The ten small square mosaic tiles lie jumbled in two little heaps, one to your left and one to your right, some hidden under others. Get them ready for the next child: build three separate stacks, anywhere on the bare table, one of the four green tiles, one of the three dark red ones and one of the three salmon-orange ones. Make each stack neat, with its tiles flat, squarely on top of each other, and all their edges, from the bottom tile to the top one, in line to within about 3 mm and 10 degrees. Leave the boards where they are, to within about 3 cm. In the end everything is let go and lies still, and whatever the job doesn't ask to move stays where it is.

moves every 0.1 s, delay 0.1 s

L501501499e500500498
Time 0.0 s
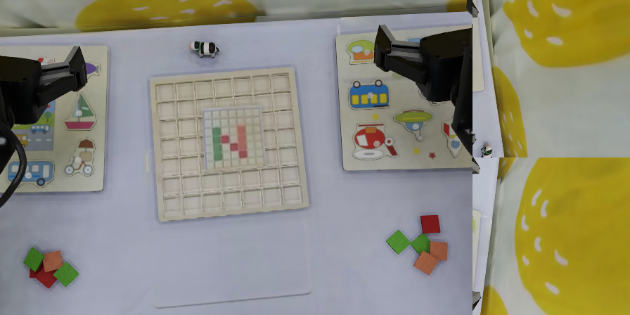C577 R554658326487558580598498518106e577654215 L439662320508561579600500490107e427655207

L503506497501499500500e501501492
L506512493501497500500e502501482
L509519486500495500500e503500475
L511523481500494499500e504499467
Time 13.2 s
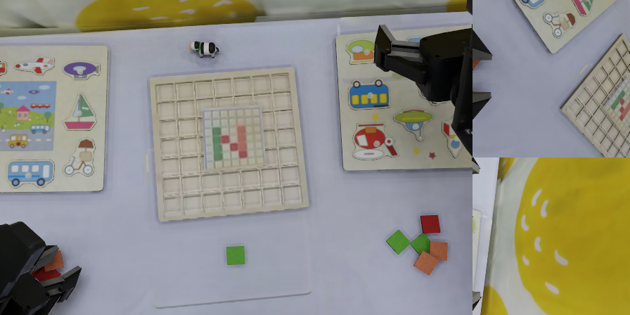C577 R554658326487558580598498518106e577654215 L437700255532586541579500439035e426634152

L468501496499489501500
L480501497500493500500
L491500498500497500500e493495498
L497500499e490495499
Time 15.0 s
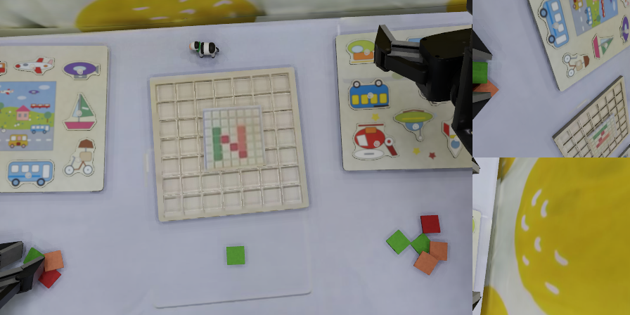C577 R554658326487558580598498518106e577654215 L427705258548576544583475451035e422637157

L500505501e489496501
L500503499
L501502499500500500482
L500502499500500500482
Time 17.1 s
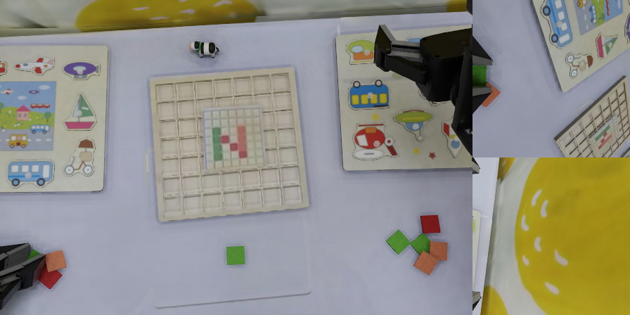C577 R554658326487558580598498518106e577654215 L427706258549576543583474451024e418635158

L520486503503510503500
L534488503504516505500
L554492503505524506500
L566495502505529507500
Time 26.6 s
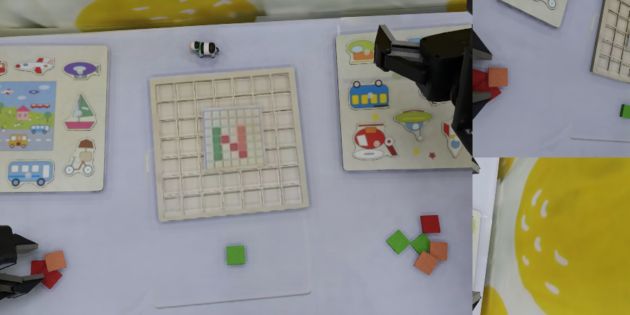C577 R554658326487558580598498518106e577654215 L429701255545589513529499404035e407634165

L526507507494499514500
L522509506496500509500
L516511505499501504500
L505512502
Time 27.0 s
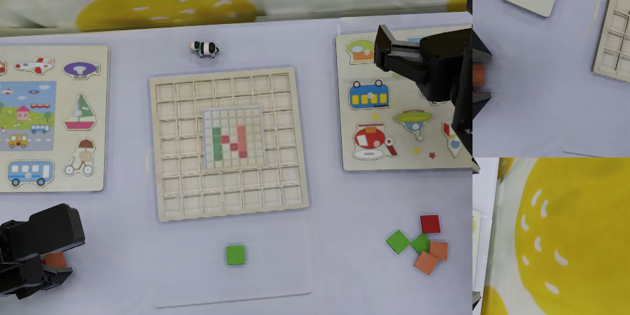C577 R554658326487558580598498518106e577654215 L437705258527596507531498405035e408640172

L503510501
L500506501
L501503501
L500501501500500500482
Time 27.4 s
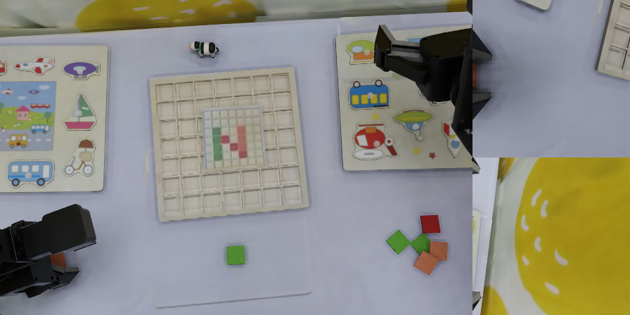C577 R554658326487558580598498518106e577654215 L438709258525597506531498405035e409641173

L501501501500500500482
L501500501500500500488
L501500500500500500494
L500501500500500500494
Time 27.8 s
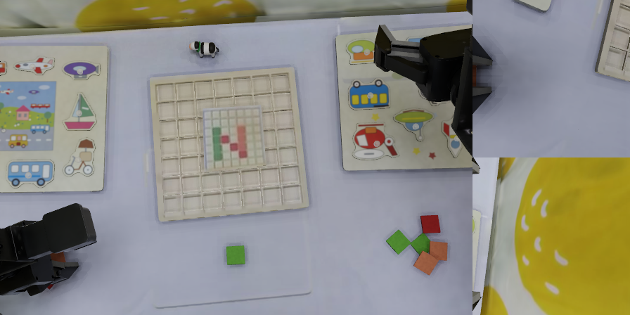C577 R554658326487558580598498518106e577654215 L438709258525597506531498405024e409641173

L500501500500500500494
L500498500500500500504
L500495500
L503489500
L504486500
L519487501500503498500
L532490501501504497500
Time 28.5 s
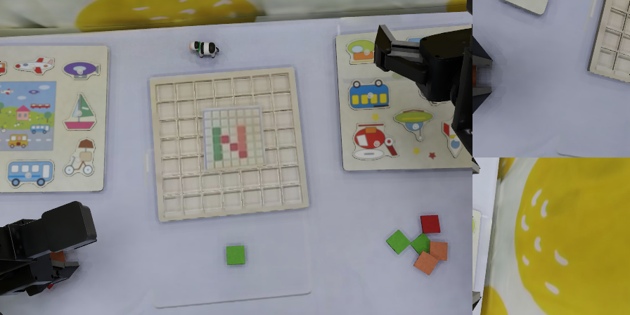C577 R554658326487558580598498518106e577654215 L439705258526596506531498405024e409641173

L549493502502506495500
L561496501502507493500
L565497502502507493500
L564498502502507493500
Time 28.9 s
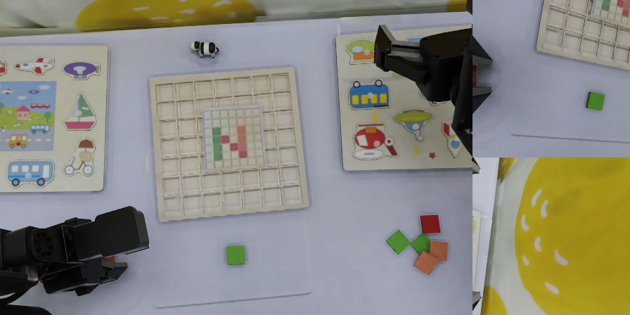C577 R554658326487558580598498518106e577654215 L460703258533594506523498403024e416646176

L564499502502507493500
L563499502502507494500
L564499502502507494500
L564499502502507493500e523512521
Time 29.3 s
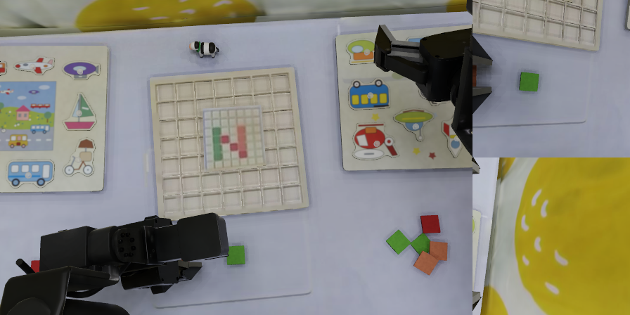C577 R554658326487558580598498518106e577654215 L483703258541591505514498401024e426651180

L554499501501506494500e516509521
L544499501501505496500
L530499501501504497500
L517499501
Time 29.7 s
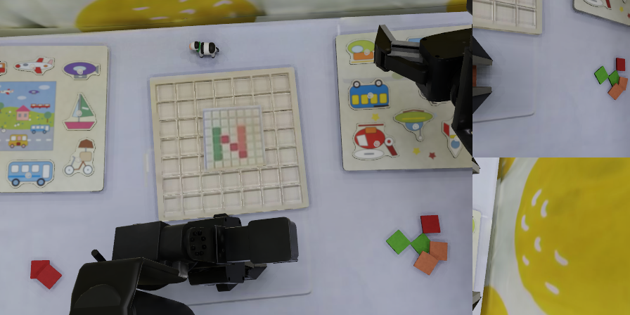C577 R554658326487558580598498518106e577654215 L507702259549587502506499400024e435655188

L507500501e496501509
L503499501e494501508
hold
hold
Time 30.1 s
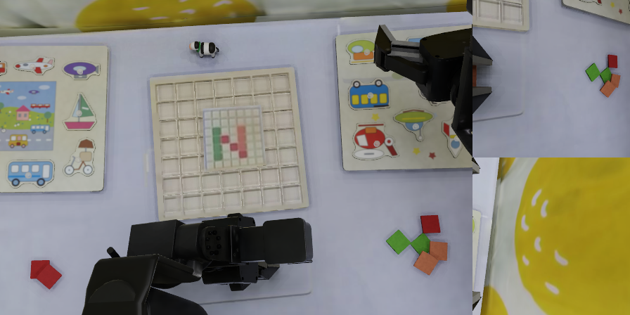C577 R554658326487558580598498518106e577654215 L510702259550587502504500400024e436656190

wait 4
L508502501
L516504501
L520507501501499500500
L519509501e505502511
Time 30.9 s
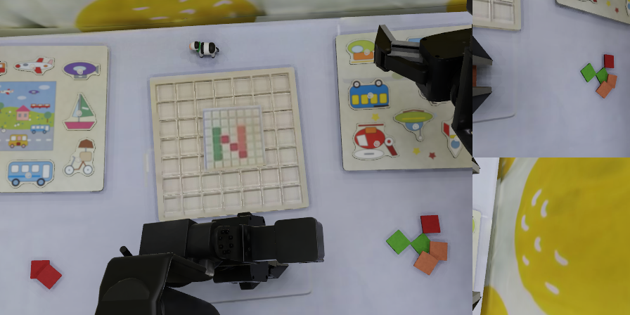C577 R554658326487558580598498518106e577654215 L514703259550587503505500400024e438656192

L513510499e497502512
L505509500
L501507500
L501505500
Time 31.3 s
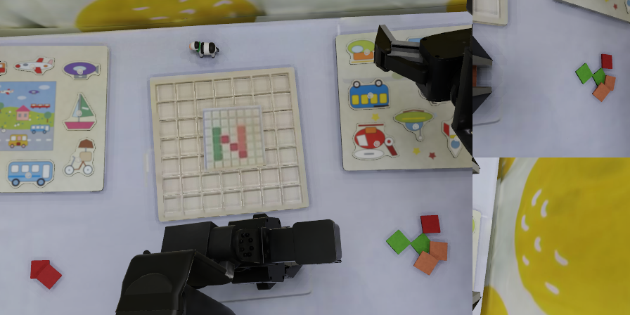C577 R554658326487558580598498518106e577654215 L518707259550587503505501400024e439657195

L501503500e492500508
Le490500510
hold
hold
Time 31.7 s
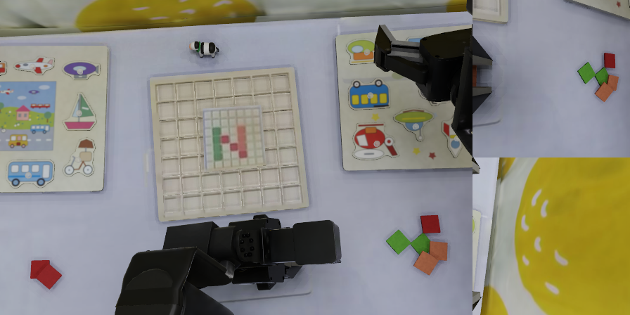C577 R554658326487558580598498518106e577654215 L518708259550587503505501400024e437657197

hold
hold
L500500500500500499514
L500500500500500499512
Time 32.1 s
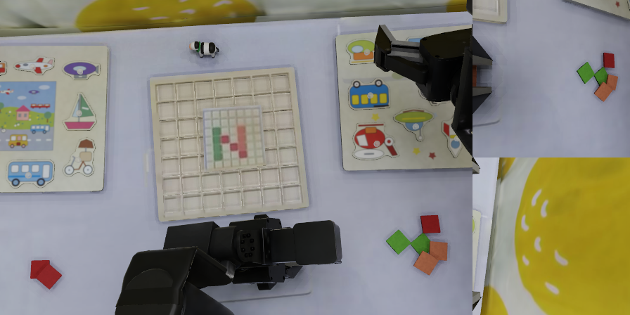C577 R554658326487558580598498518106e577654215 L518708259550587503505501400024e437657197

L499497500500500500508
L500494499
L497489499500499500500e492500508
L495485500e489499509
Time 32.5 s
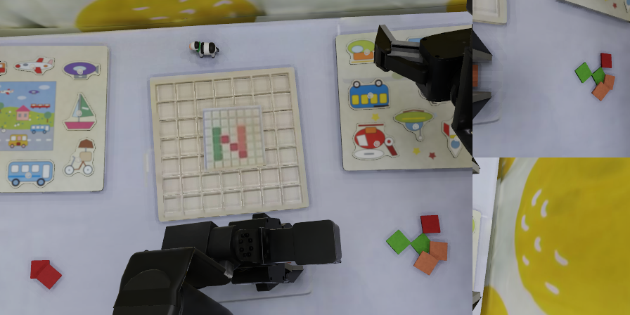C577 R554658326487558580598498518106e577654215 L518706259550586503506500400035e435657197

L481486499501495500500
L468489496500490500500
L449495491499486500500
L439497491500483500500
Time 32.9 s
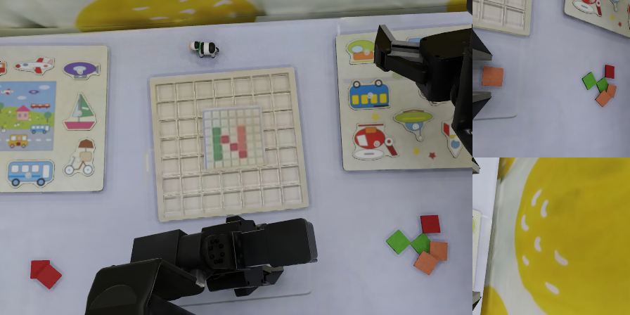C577 R554658326487558580598498518106e577654215 L511701259550586507513501401035e430656195

L433501489499481501500
L434501488499481500500
L433501488499482500500
L431502488499482501500
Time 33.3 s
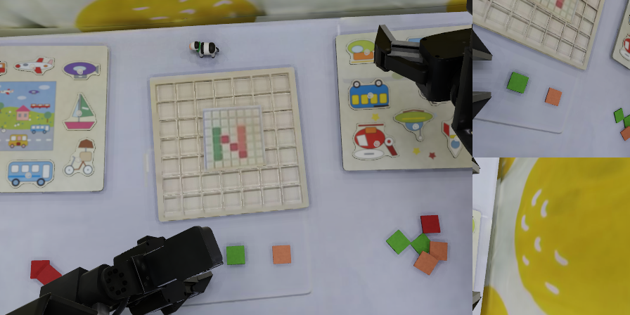C577 R554658326487558580598498518106e577654215 L482700255547586522541501409035e418645174

L431502488499481501500
L431502488499481501500
L430502488499481501500
L429502488499481501500
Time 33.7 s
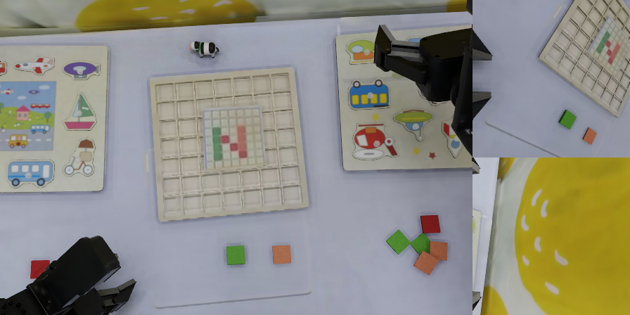C577 R554658326487558580598498518106e577654215 L459700252541586531561500420035e417634157

L438502489499483502500
L448502491499486502500
L467501494499491501500
L479501495499494501500e495493497
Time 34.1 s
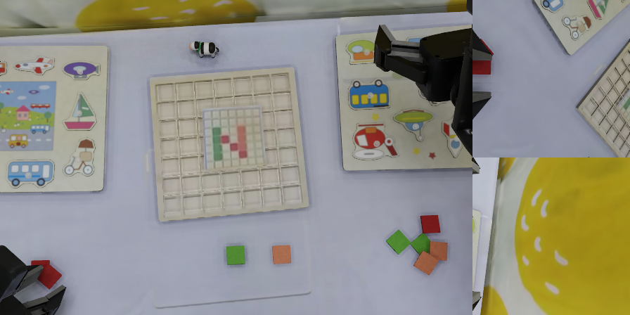C577 R554658326487558580598498518106e577654215 L433700249531586540578500438035e423627147

L491501497e493494498
L495501497
L499501498
L499501498
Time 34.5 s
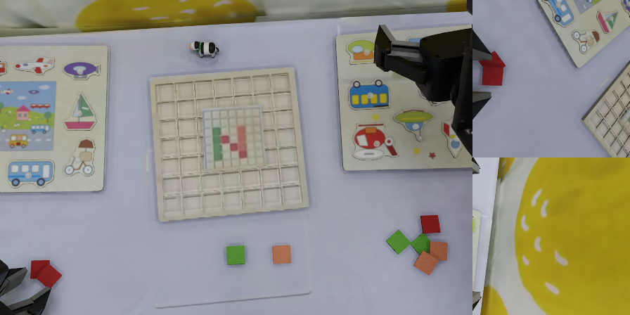C577 R554658326487558580598498518106e577654215 L430700248530586541581500441035e422625147

hold
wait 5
L504502506500501504500
L508505511500503509500
L513507515500504510500
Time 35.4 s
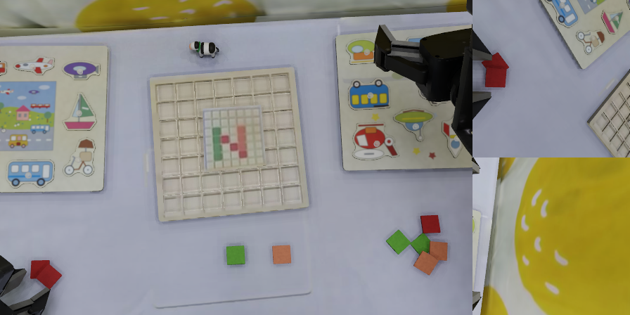C577 R554658326487558580598498518106e577654215 L430702249525588540580504440035e421626148

L514510514500503509500
L511511510500502505500
L507511505
L501509502
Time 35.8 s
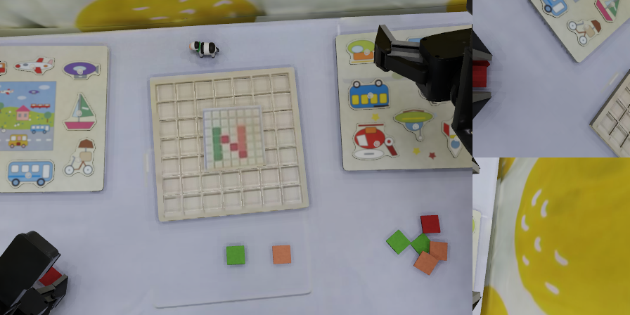C577 R554658326487558580598498518106e577654215 L434706253517591538577512438035e418631153

L501506502
L501503501
hold
L501500501501501500483
